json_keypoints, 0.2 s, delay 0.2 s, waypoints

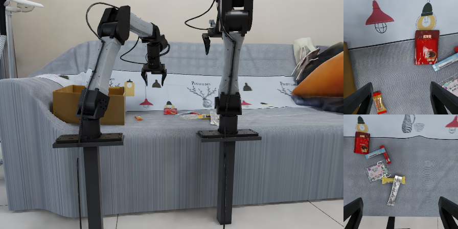R 272 -275 306, 46 -1 -89, 1 -100 2, 98. L 414 -7 161, 40 -5 -92, -12 -99 0, 72. Camera -790 80 226, 97 -14 -18, -14 -99 0
{"right": {"points": [216.2, -273.2, 412.4, 271.1, -215.9, 304.7, 272.8, -334.0, 307.6]}, "left": {"points": [365.9, -0.1, 271.0, 407.9, -52.4, 161.3, 419.4, 39.2, 160.9]}}

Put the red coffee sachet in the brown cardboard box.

{"right": {"points": [216.1, -273.2, 412.4, 271.0, -215.9, 304.8, 272.6, -334.0, 307.6]}, "left": {"points": [392.2, -43.8, 239.4, 435.5, -93.1, 128.8, 442.8, -0.5, 129.4]}}
